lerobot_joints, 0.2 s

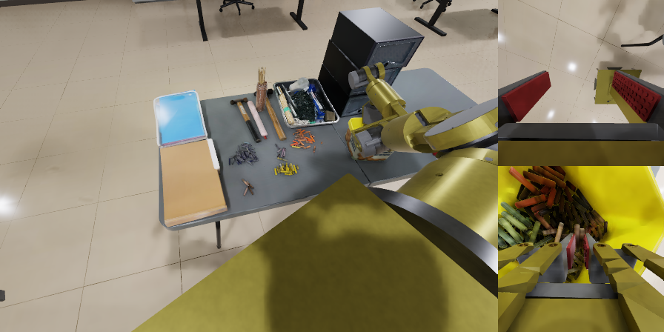R joints -65 54 -77 48 6 -93 -124, 264 -905 68, -31 -20 -93, -95 0 31, 12. L joints -122 -83 108 -115 -25 142 -32, 411 439 252, -1 0 -100, 0 -100 0, 83. Torso joints 295. Base. Head -35 54. Camera 51 -38 824, 47 -34 -81, -58 -81 0
{"right_j1.pos": -65.2, "right_j2.pos": 53.6, "right_j3.pos": -77.2, "right_j4.pos": 47.9, "right_j5.pos": 6.1, "right_j6.pos": -93.4, "right_j7.pos": -123.6, "right_grip.pos": 15, "left_j1.pos": -121.8, "left_j2.pos": -82.8, "left_j3.pos": 107.6, "left_j4.pos": -115.3, "left_j5.pos": -25.2, "left_j6.pos": 142.2, "left_j7.pos": -31.8, "left_grip.pos": 100, "t1.pos": 294.8, "forward.pos": 0.0, "left.pos": 0.0, "turn_left.pos": 0.0, "pan.pos": -35.5, "tilt.pos": 54.4}

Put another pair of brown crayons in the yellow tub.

{"right_j1.pos": -65.2, "right_j2.pos": 53.6, "right_j3.pos": -77.2, "right_j4.pos": 47.9, "right_j5.pos": 6.1, "right_j6.pos": -93.4, "right_j7.pos": -123.6, "right_grip.pos": 9, "left_j1.pos": -121.8, "left_j2.pos": -82.8, "left_j3.pos": 107.6, "left_j4.pos": -115.3, "left_j5.pos": -25.2, "left_j6.pos": 142.2, "left_j7.pos": -31.8, "left_grip.pos": 100, "t1.pos": 294.8, "forward.pos": 0.0, "left.pos": 0.0, "turn_left.pos": 0.0, "pan.pos": -35.4, "tilt.pos": 54.4}
